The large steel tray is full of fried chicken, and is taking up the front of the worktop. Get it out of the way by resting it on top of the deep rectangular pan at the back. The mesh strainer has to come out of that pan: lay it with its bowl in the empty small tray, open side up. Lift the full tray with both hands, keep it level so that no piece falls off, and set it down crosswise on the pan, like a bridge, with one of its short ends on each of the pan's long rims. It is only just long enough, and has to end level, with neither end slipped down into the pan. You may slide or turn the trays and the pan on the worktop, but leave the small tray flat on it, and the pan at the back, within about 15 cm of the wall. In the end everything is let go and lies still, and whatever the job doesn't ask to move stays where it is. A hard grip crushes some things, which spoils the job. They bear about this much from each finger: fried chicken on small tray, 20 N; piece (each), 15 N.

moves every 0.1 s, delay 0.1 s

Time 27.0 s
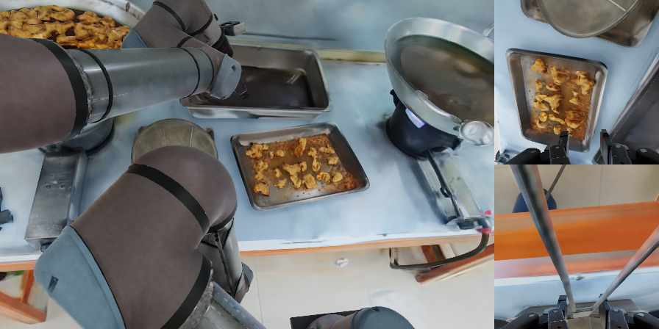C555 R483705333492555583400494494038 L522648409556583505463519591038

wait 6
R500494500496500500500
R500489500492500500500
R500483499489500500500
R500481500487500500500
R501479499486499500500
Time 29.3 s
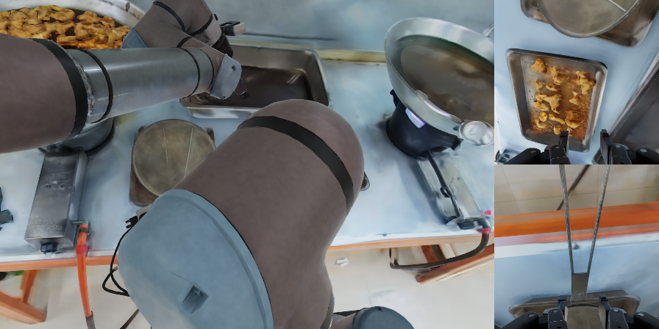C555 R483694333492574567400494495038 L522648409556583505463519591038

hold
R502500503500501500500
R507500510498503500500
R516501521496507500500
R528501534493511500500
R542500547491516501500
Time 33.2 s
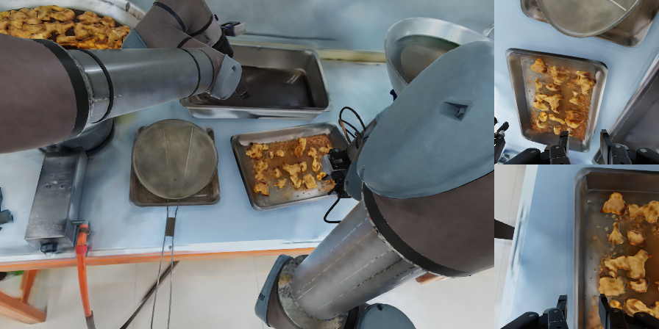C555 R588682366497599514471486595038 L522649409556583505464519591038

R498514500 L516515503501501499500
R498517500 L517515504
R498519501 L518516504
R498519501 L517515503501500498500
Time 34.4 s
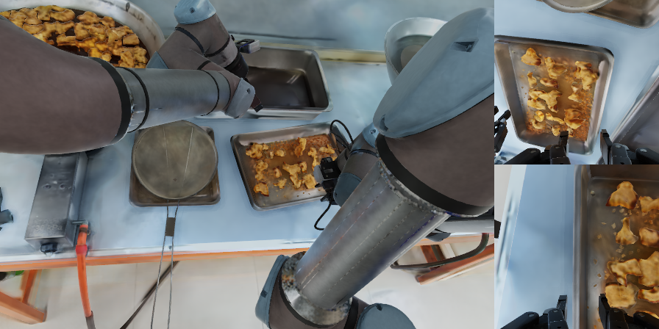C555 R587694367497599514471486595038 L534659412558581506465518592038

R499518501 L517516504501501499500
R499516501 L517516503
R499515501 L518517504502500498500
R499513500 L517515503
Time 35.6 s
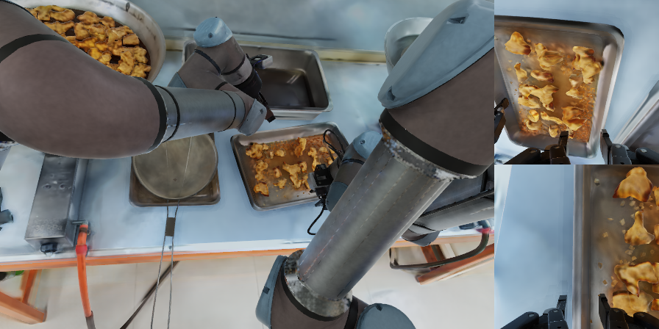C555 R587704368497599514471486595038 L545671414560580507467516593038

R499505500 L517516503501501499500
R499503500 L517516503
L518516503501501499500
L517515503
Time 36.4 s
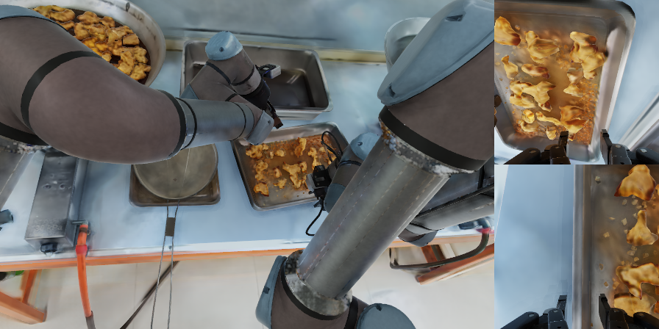C555 R586705368497599514471486595035 L553678416561579508468516594038

R500499499500500500469 L517516503
R500498500500500500476 L518516503
R500499500500500500476 L518516503501501499500
R500499500500500500476 L517515503
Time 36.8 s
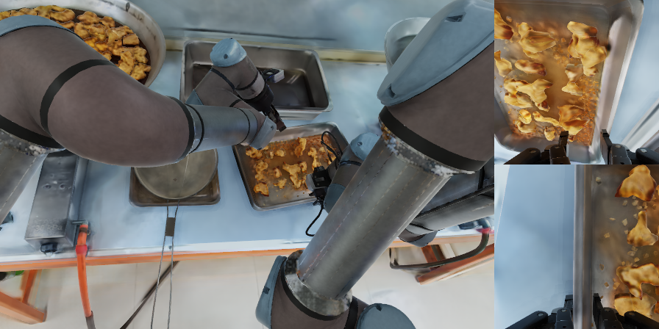C555 R586705368498599514471486595024 L556681417562578508469515594038

R500499500500500500485 L516514502
R500500500500500500489 L515513502502500499500
R500500500500500500489 L514512502
R500500500500500500489 L512512502
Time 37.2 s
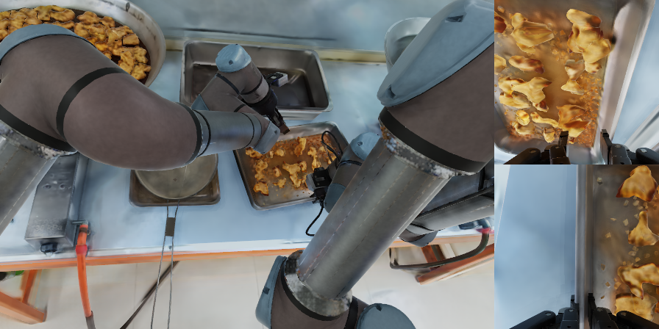C555 R586705368498599514471486595012 L561685417563577508470515594038

L511511502
L510510502
L509508502
L508507502
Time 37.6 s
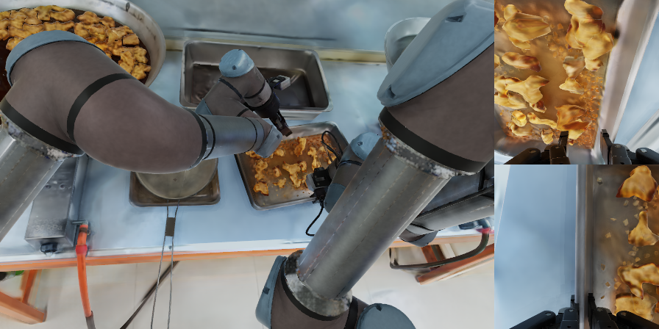C555 R586705368498599514471486595012 L563688418563577509469514594038

L508506502500501499500
L507506501
L507506501
L506505500
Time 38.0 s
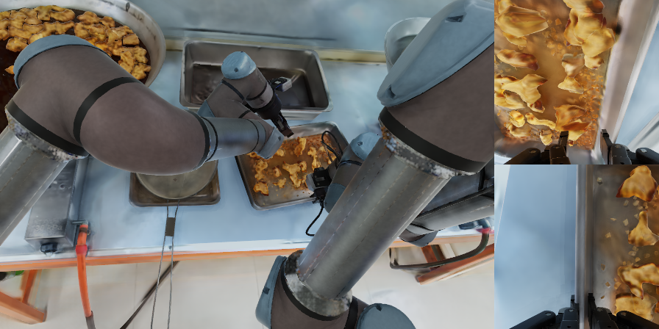C555 R586705368498599514471486595012 L565689418563577509470514594038

L506505501
L505504501
L505504501
L505504500
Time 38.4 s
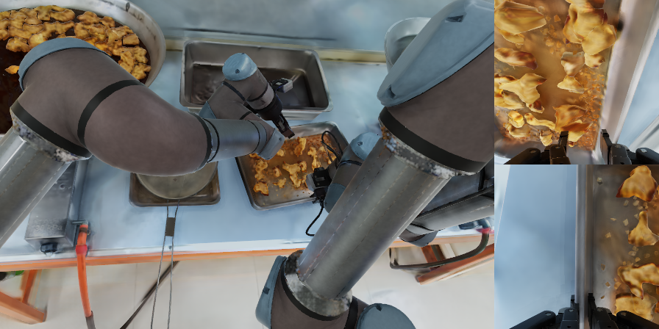C555 R586705368498599514471486595012 L566690418564577509470514594038

L504504500
L504504500
L504503500
L504503501
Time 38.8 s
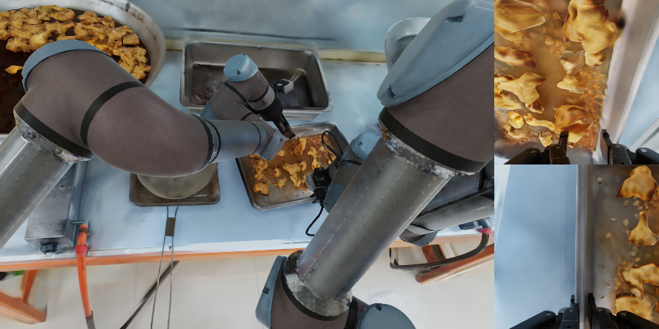C555 R586705368498599514471486595012 L567691419564577508470514594038

L504503501501500499500
L504503501
L504503501
L504503501
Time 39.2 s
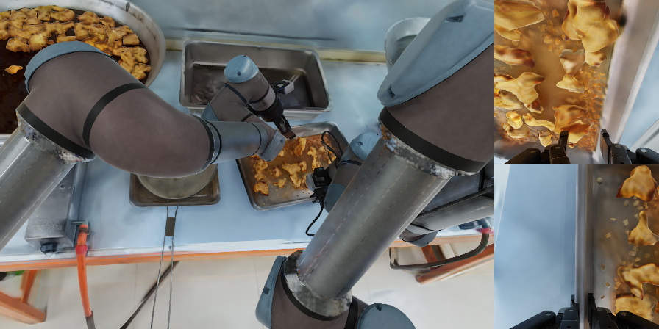C555 R586705368498599514471486595012 L567692419564576509470514594038

L504503500
L503503500
L502502500
hold
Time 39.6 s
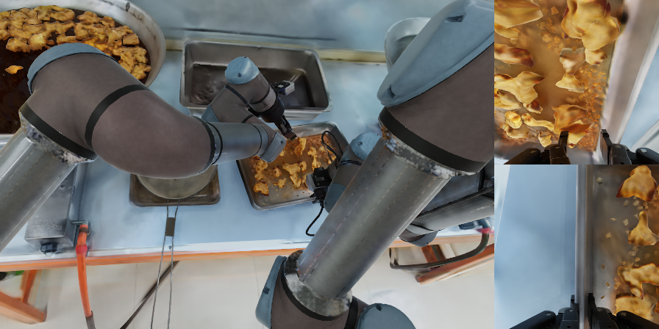C555 R586705368498599514471486595012 L568692419564576509470514595038

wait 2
R501500496
R502500493
R504500489
R504500486
R504500485
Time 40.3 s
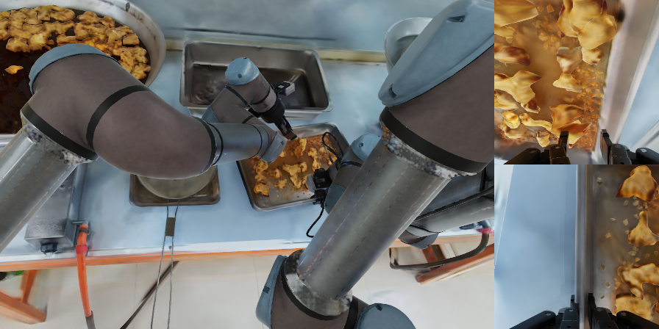C555 R587705367497599514471486595012 L568693419564576509470514595038

R504500485
R504500487
R504500488
R503500489
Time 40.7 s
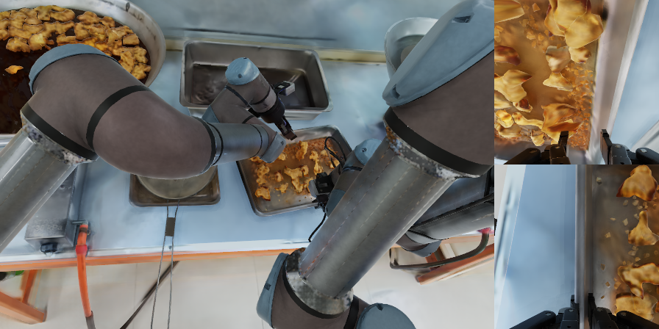C555 R588705363497599514471486595012 L568693419564576509470514595038

R503500490
R503500491
R502500491
R502500492
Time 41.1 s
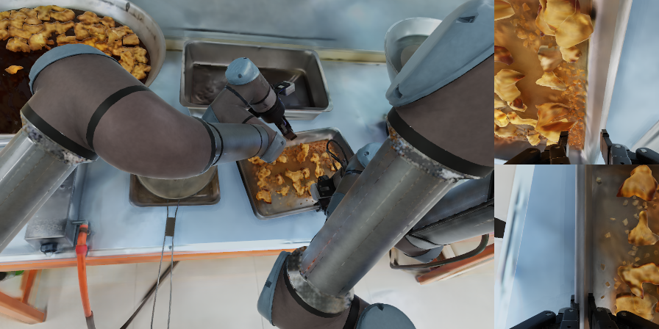C555 R589705361497599514471486595012 L568693419564576509470514595038

R502500493
R502500494
R502500494
R501500495
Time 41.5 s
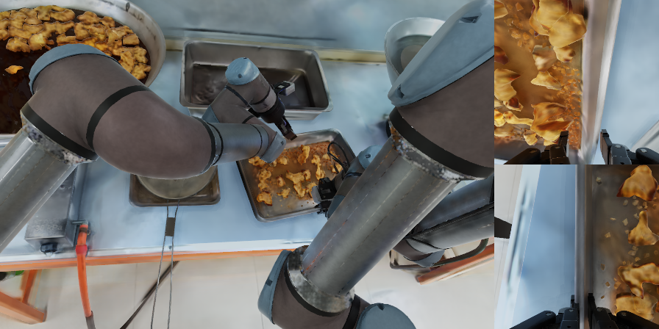C555 R589705359497599514471486595012 L568693419564576509470514595038

R501500495
R501500496
R501500496
R501500496
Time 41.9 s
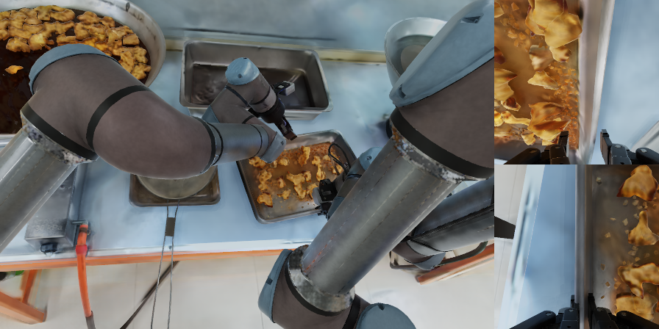C555 R589705358497599514471486595012 L568693419564576509470514595038

R501500496
R501500495
R501500495
R502500495
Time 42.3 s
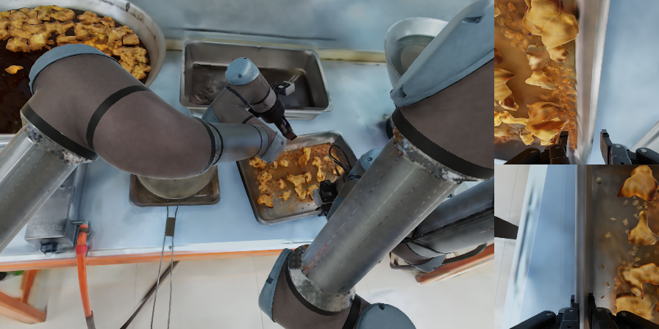C555 R590705357497599514471486595012 L568693419564576509470514595038

R502500495
R501500497
R501500498
hold
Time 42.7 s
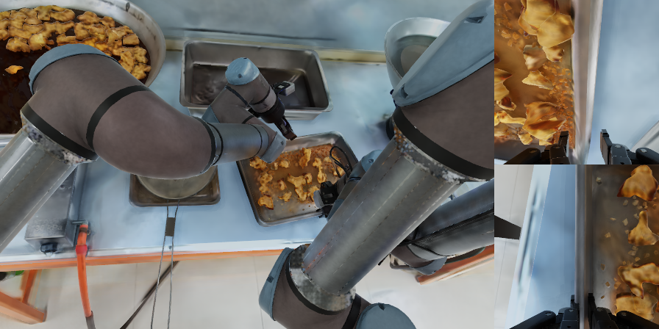C555 R590705356497599514471486595012 L568693419564576509470514595038

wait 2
L500505499
L500510498
L500515498
L500517497
L500520496
L500519496
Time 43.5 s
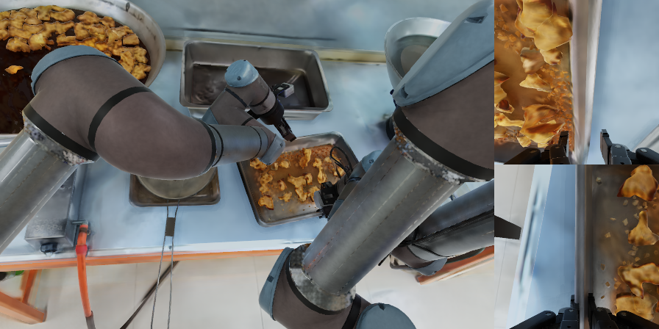C555 R590705356497599514471486595012 L568694419565576509471514595038

L500518497
L500517497
L500516497
L500515497500499501500
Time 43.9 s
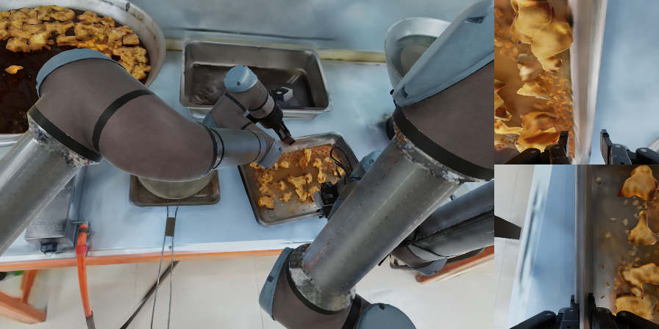C555 R590705356497599514471486595012 L568698418565576509471514595038

L500514497
L500513498
L500512498
L500511498
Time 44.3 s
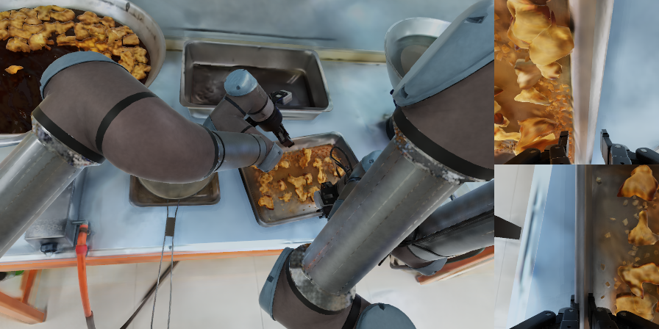C555 R590705356498599514471486595012 L568701417564576510470513594038

L500510498
L500510498
L500509498
L500509498
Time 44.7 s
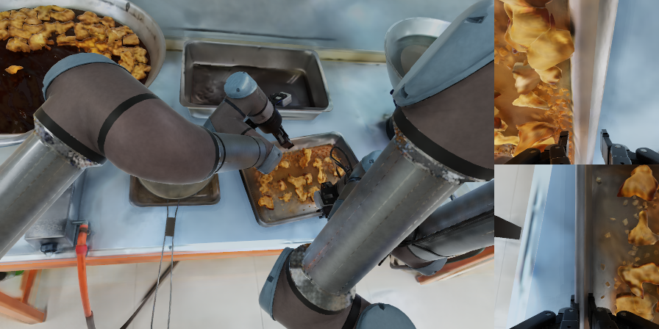C555 R590705356498599514471486595012 L568702417564576510470513594038

L500508499
L500508499
L500508499
L500508499
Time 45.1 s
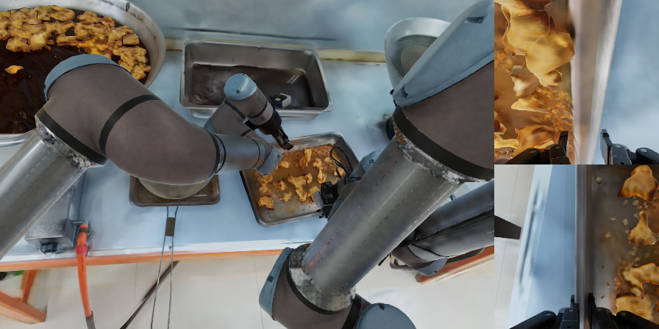C555 R590705356498599514471486595012 L568704417564576510470513594038

L500508499
L500507499
L500506499
L500505499
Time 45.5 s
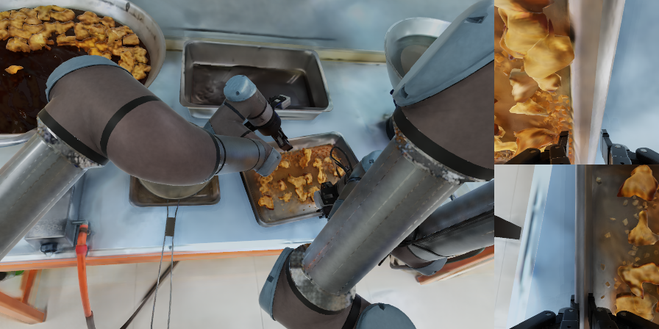C555 R590705356498599514471486595012 L568705417564576510470513594038

L500504499
L500503499500499500486
L500502499500499500486
L500500500500499500462
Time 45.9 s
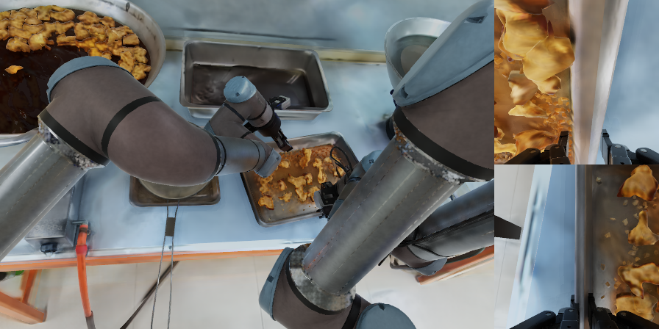C555 R590705356498599514471486595012 L568705417564576510470513594038

L500499500500500500462
L500498500500500500472
L500498500500500500476
L498497501500500500486
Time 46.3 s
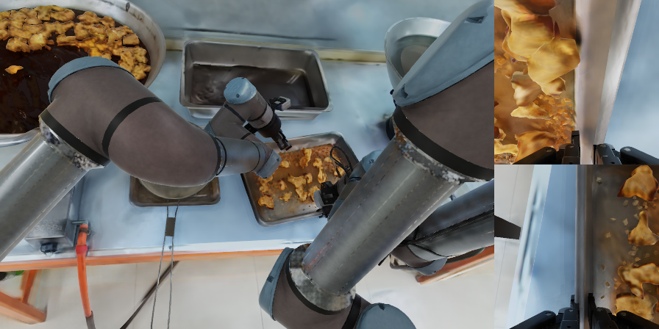C555 R590705356498599514471486595012 L569706416564576510469514594014

L498497501500500500486
L498497501500500500486
L498497501
L498497501
L499497501
L499497501
L500497502
L500497502
L500497502
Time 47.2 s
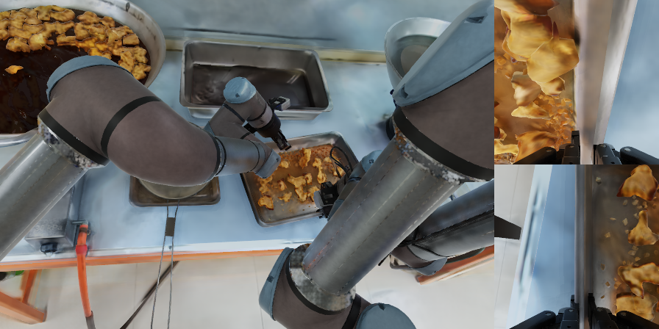C555 R590705356497599514471486595012 L568705416564576510469514594014

L500498502
L500499502
L500499501
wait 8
R500497499 L500497501
R500494499 L500494501
R501489500 L500489502500499500490
R502484501500498500490 L499484502500498500490
R504481502500497500490 L498481502500497500490
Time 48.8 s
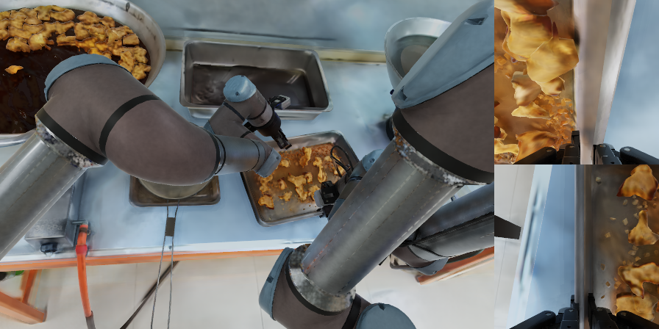C555 R590704356498599514471486595012 L568704416564576510469514594013

R505479504500496500490 L496478502500495500490
R506478504500495500490 L495477502501495500490
R505481503500496500490 L496481502501495500490
R506481504500496500490 L496481502501495500490
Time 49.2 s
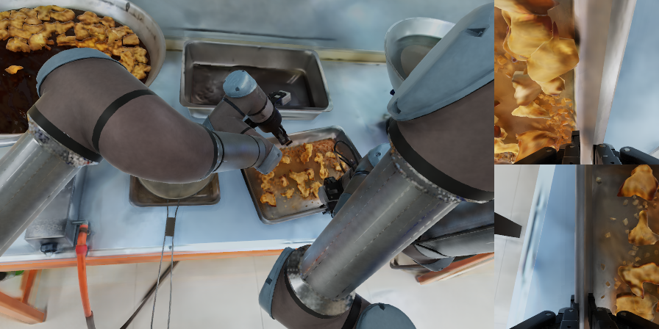C555 R591699357497599514468486594012 L567699416564576511467514593013

R506480504500495500490 L497480502501495500490
R507479505500495500490 L496479502501494500490
R506482504500496500490 L497482502501495500490
R506482504499496500490 L497482502501495500490
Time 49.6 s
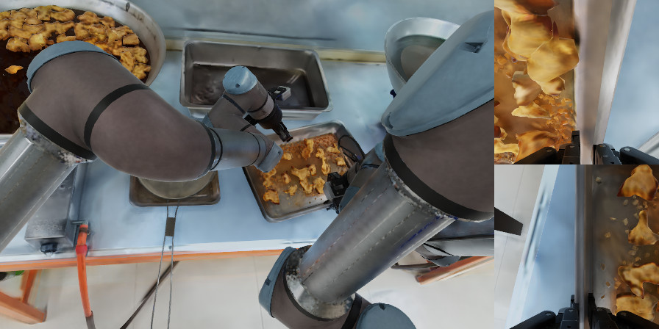C555 R592695358497599514465486592012 L566695416563576514463514592013

R506481504499496500490 L496481502500495500490
R506479505499495500490 L496480502500495500490
R505482504500496500490 L497483502500496500490
R506481504500495500490 L497482501500495500490
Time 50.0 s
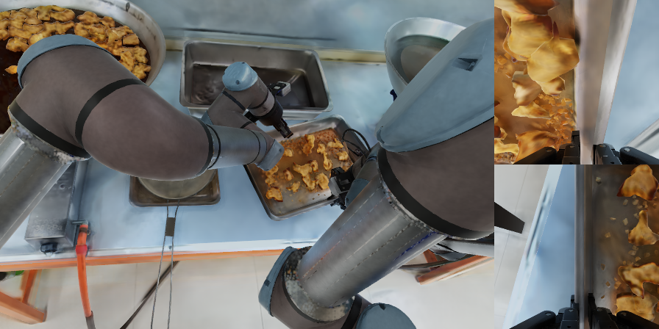C555 R593690359496599513461486591012 L565690416563576516459514590013

R506481504500495500490 L496481501501495500490
R506479505500495500490 L496480501501494500490
R505482504500496500490 L497483501501495500490
R506481505500496500490 L497481502501495500490
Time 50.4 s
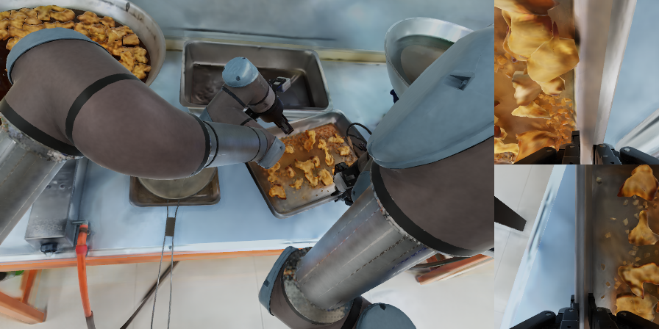C555 R595685360495599513457486589012 L564685416562576519456514589013

R506481505500496500490 L497481501501495500490
R506479506500495500490 L496479501500495500490
R505482505500496500490 L497483501500496500490
R504487503500497500490 L498488501500497500490
